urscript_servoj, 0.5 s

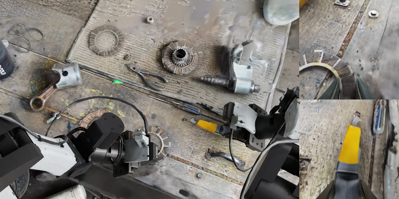R joints -8 135 98 -70 -42 -116, 390 -167 24, -14 69 -71, 98 20 1, 25. L joints -32 99 23 32 26 24, 252 -12 16, 33 -72 -61, -92 -40 -1, 19. Camera 20 -105 1051, 34 14 -93, 38 -93 0
servoj([-0.1310, 2.3645, 1.7091, -1.2235, -0.7357, -2.0270]) # right
rq_move(190) # right
servoj([-0.5519, 1.7223, 0.4008, 0.5659, 0.4590, 0.4120]) # left
rq_move(206) # left

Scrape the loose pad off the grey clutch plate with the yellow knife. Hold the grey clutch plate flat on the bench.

servoj([-0.1436, 2.3864, 1.6904, -1.2195, -0.7708, -2.0280]) # right
rq_move(234) # right
servoj([-0.5680, 1.7143, 0.3959, 0.5584, 0.4599, 0.4066]) # left
rq_move(242) # left
